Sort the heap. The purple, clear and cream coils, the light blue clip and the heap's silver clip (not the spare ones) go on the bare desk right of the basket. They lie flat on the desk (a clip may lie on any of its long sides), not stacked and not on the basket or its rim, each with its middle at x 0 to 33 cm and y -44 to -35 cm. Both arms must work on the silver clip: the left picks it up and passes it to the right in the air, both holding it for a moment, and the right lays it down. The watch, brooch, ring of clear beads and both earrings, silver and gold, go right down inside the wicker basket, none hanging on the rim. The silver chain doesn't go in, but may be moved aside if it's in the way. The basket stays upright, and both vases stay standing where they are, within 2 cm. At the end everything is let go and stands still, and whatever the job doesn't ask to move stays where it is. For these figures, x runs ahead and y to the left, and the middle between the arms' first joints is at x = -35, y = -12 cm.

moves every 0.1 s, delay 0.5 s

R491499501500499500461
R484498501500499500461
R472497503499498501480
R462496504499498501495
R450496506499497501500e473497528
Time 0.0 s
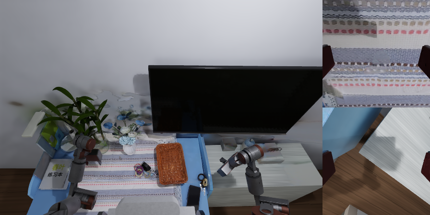C548 R597776364499597524577486563084e632763306 L379787377500600499600500501084e374764317

R442497506499496502500e469495529
R440497506499495502500
R439498506499495501500
R439499506499496501500
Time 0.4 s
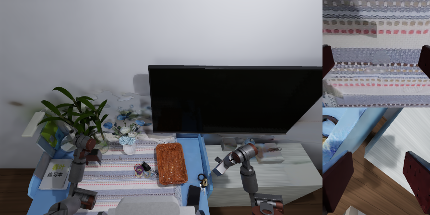C548 R587776365498597523575486564047e625764311 L379787377500600499600500501084e374764317

R439499506499496502500
R440498506499496502500e462491518
R439498506499496502500e462489517
R440498506499496501500
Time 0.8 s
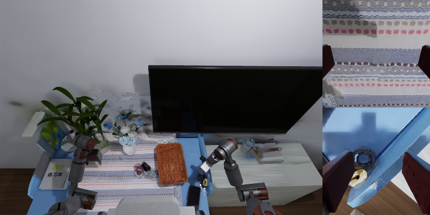C548 R559775367494598521572490569046e607763323 L379787377500600499600500501084e374764317

R440498506499496501500
R440499506499496502500
R440499506499496502500
R439501506499496501500
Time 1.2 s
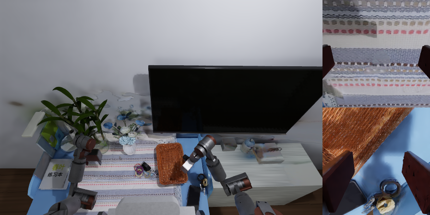C548 R532775369490598518568493573046e588760329 L379787377500600499600500501084e374764317

R440504506499496501500
R445510505499496502500
R448515504499496502500
R461516503499497501500
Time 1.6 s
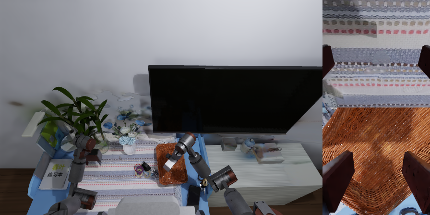C548 R506775371487598516564496577046e570755333 L379787377500600499600500501084e374764317

R472515502
R482512502499499500500
R488510501
R494505501
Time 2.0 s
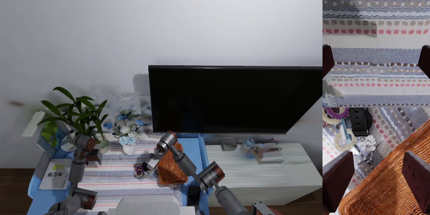C548 R483779373484598514560498580046e556751333 L379787377500600499600500501084e374764317

hold
hold
hold
R502499501
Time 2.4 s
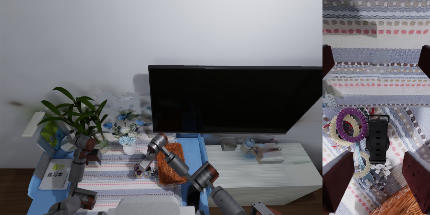C548 R471786374483598512558499582046e549748331 L379787377500600499600500501084e374764317

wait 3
R498507502
R497515505
R497516505500501501500
R497514504
R499512502
R500510501
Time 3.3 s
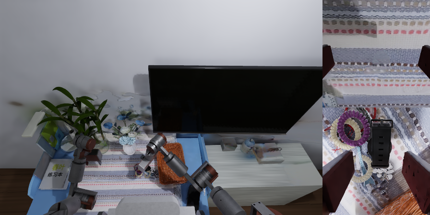C548 R471787374483598513558499582046e548748330 L379787377500600499600500501084e374764317

R500508501
R500507500e505500503
R500506500e505499504
R500504501
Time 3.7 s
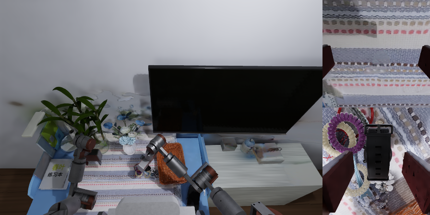C548 R469793376482598513558500581046e548750329 L379787377500600499600500501084e374764317

R500502500
hold
hold
hold
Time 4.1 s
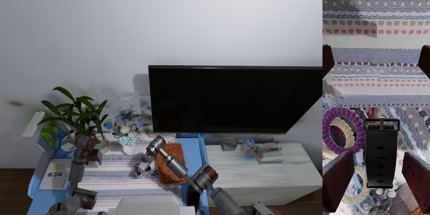C548 R469797376483598513558500582046e549750329 L379787377500600499600500501084e374764317

R501500500500500500495
R500500501500500500495
R500500501500500500491
R500500500500500500491
R500500500500500500491
R500500500500500500491
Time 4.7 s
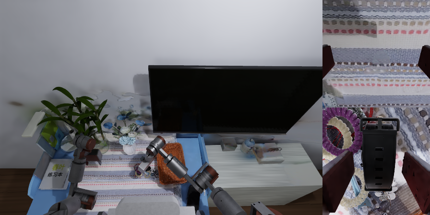C548 R469797376483598513558500581043e549750329 L379787377500600499600500501084e374764317

R500500500500500500491
R500500500500500500491
R500500500500500500491
R500500500500500500491
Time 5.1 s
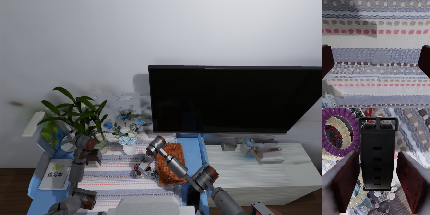C548 R469797376483598513558500581031e549750330 L379787377500600499600500501084e374764317

R500500500500500500495
R500500500500500500495
R500500500500500500495
R500500500500500500506
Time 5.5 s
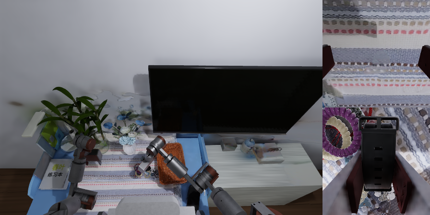C548 R469797376483598513558500581022e549750330 L379787377500600499600500501084e374764317

hold
hold
R500491500
R500482500
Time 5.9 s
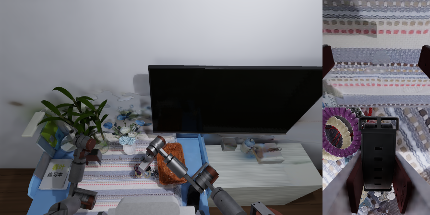C548 R469797376483598513558500581022e549750330 L379787377500600499600500501084e374764317

R504468502
R508457504
R524458514
R540462523500499500500
R551477528
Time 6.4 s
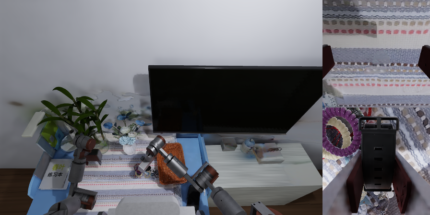C548 R470795376483598513558499581022e550749331 L379787377500600499600500501084e374764317

R556491530
R557501531500499500500
R555505530
R545513524e524509498
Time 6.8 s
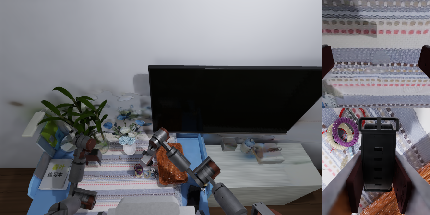C548 R479776382483598512557500582022e555744338 L379787377500600499600500501084e374764317

R536520519e516513493
R523524511
R514524506
R507521503500499499500
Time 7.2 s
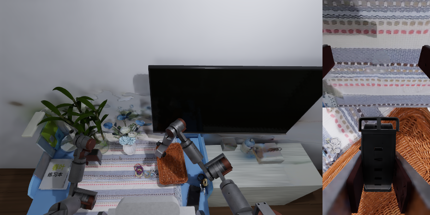C548 R503775395483598512556500583022e569744343 L379787377500600499600500501084e374764317

R502518501
R501514500e494509491
R500512500e493508491
R499510499
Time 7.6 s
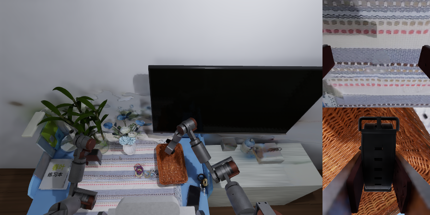C548 R513783401482598512556500583022e576748341 L379787377500600499600500501084e374764317

R500507500
R500506500
R500505500
R500502500
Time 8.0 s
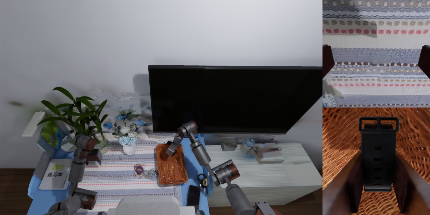C548 R514790402484598512555499583022e576751338 L379787377500600499600500501084e374764317

hold
Re496502498
Re496502498
hold
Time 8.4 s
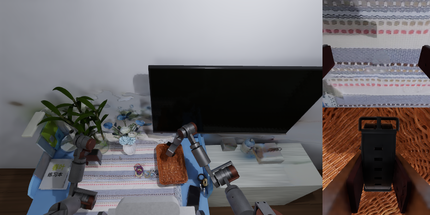C548 R514793402483598512555499583022e576752337 L379787377500600499600500501084e374764317

hold
hold
hold
R500500500500500500526
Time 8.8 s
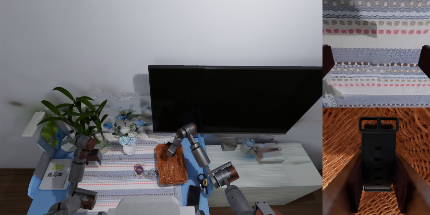C548 R514793402483598513555499583022e575753337 L379787377500600499600500501084e374764317

R500500500499500500526
R500500500500500500510
hold
hold
hold
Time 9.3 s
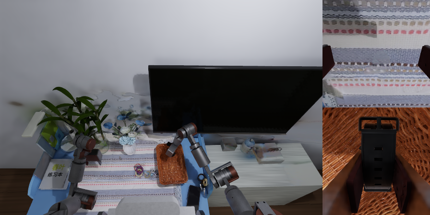C548 R514793402483598513555499583037e575753337 L379787377500600499600500501084e374764317

hold
hold
R500492500
R500484500
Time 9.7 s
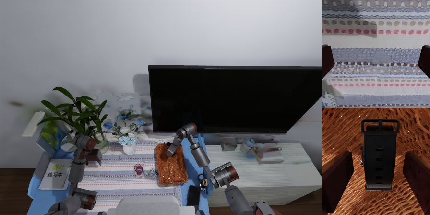C548 R514793402483598512555499583047e575752337 L379787377500600499600500501084e374764317

R490480495
R479478490500501501500
R463484481500502501500
R451491474
R447495472500501500500
R447498473500502500500
R447501472
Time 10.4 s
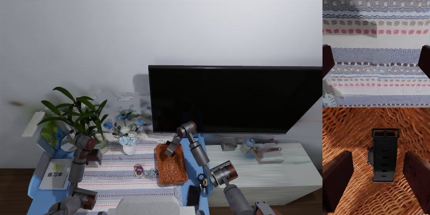C548 R510786399483598512556500583047e570751337 L379787377500600499600500501084e374764317

R446503471500501500500
R450509474500502500500
R454514476
R465514481500501500500
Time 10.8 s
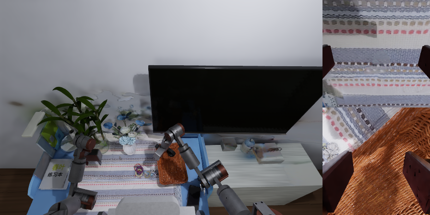C548 R489782388483598513559500581047e557749334 L379787377500600499600500501084e374764317

R474513486
R482511490e499495505
R488509494500500500500
R495505498
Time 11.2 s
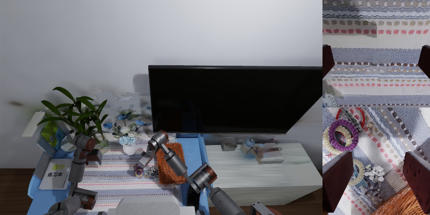C548 R470785377483598513561500579047e544748329 L379787377500600499600500501084e374764317

hold
hold
hold
R496506502500501500520
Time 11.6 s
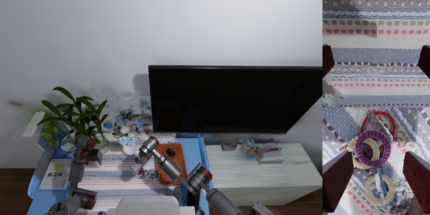C548 R459792371483598513562500578047e540746326 L379787377500600499600500501084e374764317

R493513504500501500520
R493515504500500500506
R494514504
R496511503
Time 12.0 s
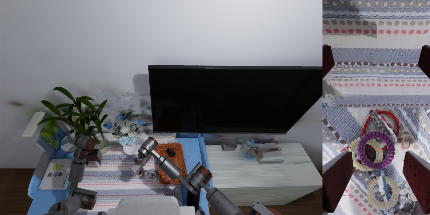C548 R459792371484598513562500578047e540746327 L379787377500600499600500501084e374764317

R498509502
R499508501
R500507500
R500506499
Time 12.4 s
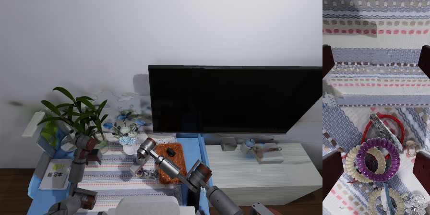C548 R456798372483598513563500578067e540744329 L379787377500600499600500501084e374764317

R500505500
R500502500
hold
hold
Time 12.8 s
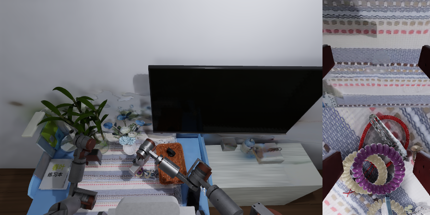C548 R455801373483598513563500578067e541743330 L379787377500600499600500501084e374764317

hold
R500501500501500499495
R500500500501500499495
R500500500500499500491
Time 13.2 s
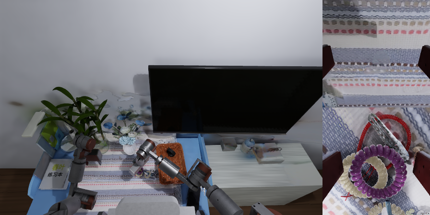C548 R455802373483598513563500578067e541744330 L379787377500600499600500501084e374764317

R500500500500500500491
R500500500500500500491
R500500500500500500491
R500500500500500500491
R500500500500500500491
R500500500500500500495
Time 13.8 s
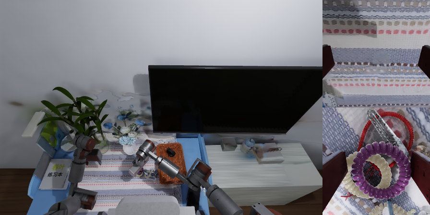C548 R455803373484598513562499578058e541743331 L379787377500600499600500501084e374764317

R500500500500500500495
R500500500500500500495
R500500500500500500506
hold
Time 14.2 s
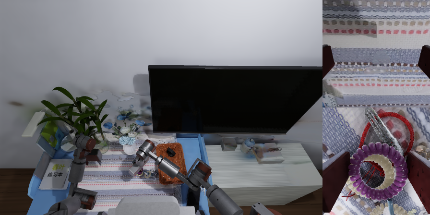C548 R455803372484598513562500578051e541743331 L379787377500600499600500501084e374764317

hold
hold
hold
R500491500
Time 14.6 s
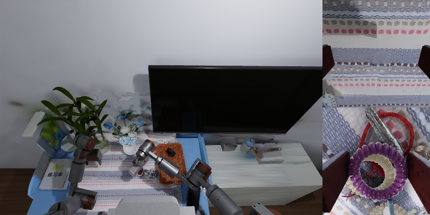C548 R455803372484598513562500578051e541743331 L379787377500600499600500501084e374764317

R500482500
R505469502500497500500
R510459503500493500500
R530462509500491500500
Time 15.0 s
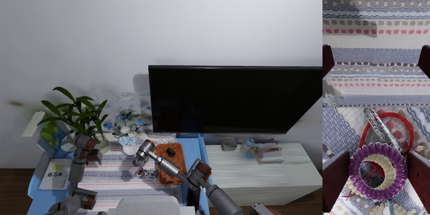C548 R455803372484598513562500578051e541743331 L379787377500600499600500501084e374764317

R548468514500491500500e533504515
R558483518500491499500e539511510
R561495519500491499500
R563500519499491499500
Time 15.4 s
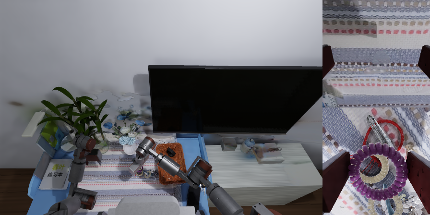C548 R457791373483598513558499581051e544741335 L379787377500600499600500501084e374764317

R563500518499491500500
R563500518500491500500e543512500
R563501519500491499500e539510497
R562501518499492499500
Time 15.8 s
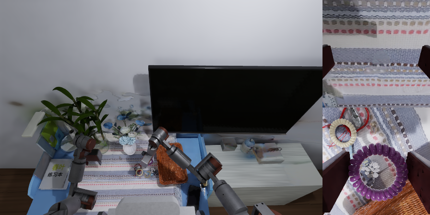C548 R480781381483598511545498590051e559742341 L379787377500600499600500501084e374764317

R563501518500492500500
R563500518500491500500
R563500518499491499500e535500497
R560506517500492499500e530502493
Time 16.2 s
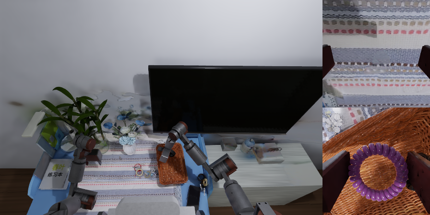C548 R507782389482598507530499595051e579746343 L379787377500600499600500501084e374764317

R557513516500492500500
R544522512499493500500
R532528508499494499500
R518527504500495500500
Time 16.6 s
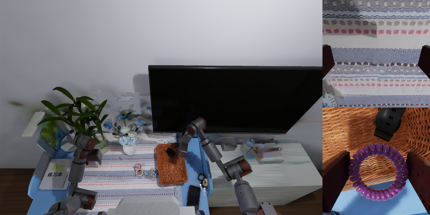C548 R533781398482598504514499599051e596746343 L379787377500600499600500501084e374764317

R510525503500497500500e498512490
R505522501500497500500e493511492
R501518499500498500500
R500514500
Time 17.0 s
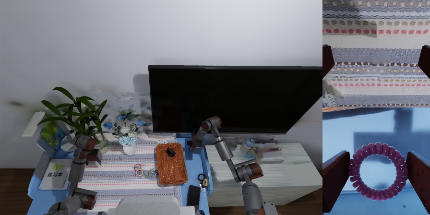C548 R552790403482598501502499600051e607747341 L379787377500600499600500501084e374764317

R500512500
R500509500
R500507500
R500506500
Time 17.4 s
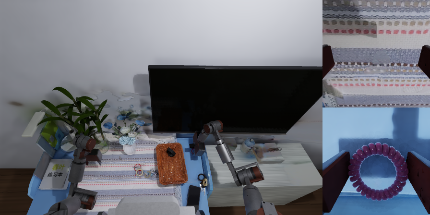C548 R556799404483599500498499600051e608750338 L379787377500600499600500501084e374764317

R500505500e493505497
R500503500e493504498
hold
hold
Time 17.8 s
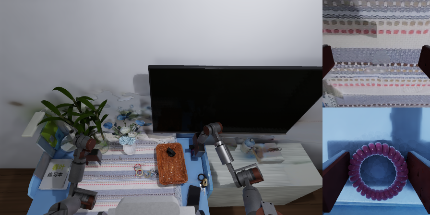C548 R556803404482598500498499600051e607752336 L379787377500600499600500501084e374764317

hold
R500500500500499500518
R500500500500499500518
R500500500500500500505
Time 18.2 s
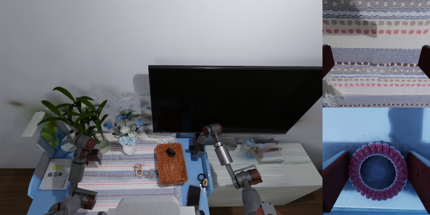C548 R556805404483599501498499600051e606753335 L379787377500600499600500501084e374764317

hold
hold
hold
hold
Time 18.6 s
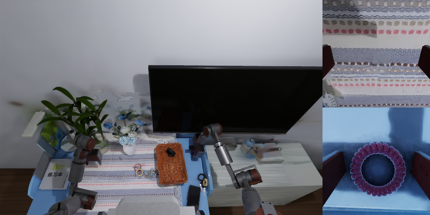C548 R556805404483599501497499600066e606753335 L379787377500600499600500501084e374764317

hold
R500490500
R500481500
R495467499500504500500
R490457496500508501500
R471460490501510501500
R454467484501511501500
R444481480501510502500e456509498
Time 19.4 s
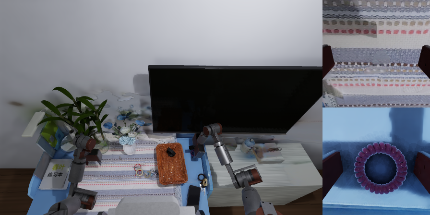C548 R555802404483599500497499600069e605752336 L379787377500600499600500501084e374764317

R439493478501511502500e451513492
R438499476500511501500
R438500476500510501500
R438500477501511502500
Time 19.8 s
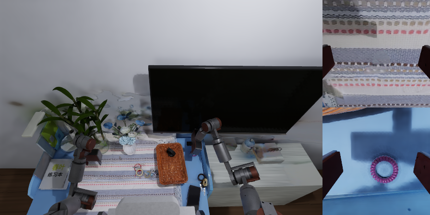C548 R544785399482598504513499599069e598751339 L379787377500600499600500501084e374764317

R437500477501511502500
R437500477500510501500
R437499476500510501500
R438499476501511501500
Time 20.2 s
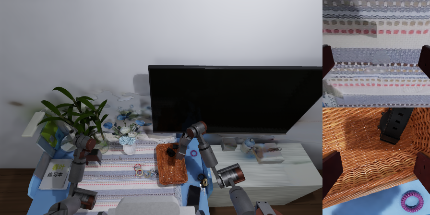C548 R518782389480598508531499595069e579754335 L379787377500600499600500501084e374764317

R438500477501511501500
R440505477501510502500e464491488
R442509477501510502500e469490490
R459516484500508501500
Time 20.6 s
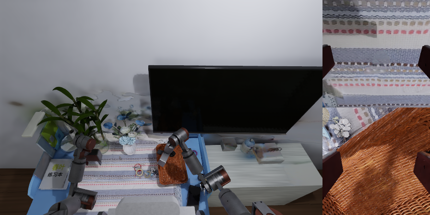C548 R492782379480597512548499588069e559755329 L379787377500600499600500501084e374764317

R472520489500506500500
R486520494500505500500
R495517499
R498510499
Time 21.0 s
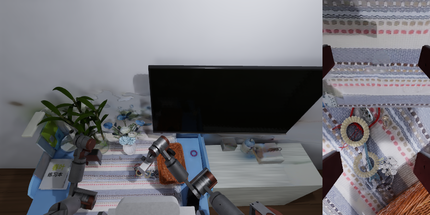C548 R466785368481597516563500578069e544753323 L379787377500600499600500501084e374764317

R500502500e504499504
Re504498505
hold
hold
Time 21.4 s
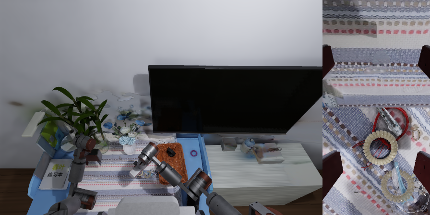C548 R458792365481596518568500574069e540752321 L379787377500600499600500501084e374764317

hold
R498508504500501500500
R496515508
R496515508500501500500
